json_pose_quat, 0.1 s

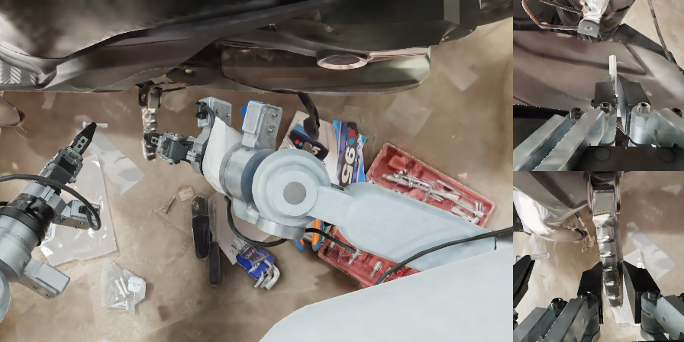R 449 128 279, 58 54 -61, -9 -71 -70, 18. L 472 211 320, 74 -58 -35, 5 57 -82, 5. Camera 101 63 1217, 26 -7 -96, -27 -96 0
{"right": {"position": [0.449, 0.128, 0.279], "rotation": [0.351, -0.884, 0.155, -0.266], "gripper": 0.018}, "left": {"position": [0.472, 0.211, 0.320], "rotation": [0.369, -0.165, 0.805, -0.434], "gripper": 0.005}}

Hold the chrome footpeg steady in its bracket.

{"right": {"rotation": [0.352, -0.884, 0.156, -0.267], "gripper": 0.011}, "left": {"position": [0.492, 0.179, 0.329], "rotation": [0.391, -0.085, 0.813, -0.422], "gripper": 0.000}}
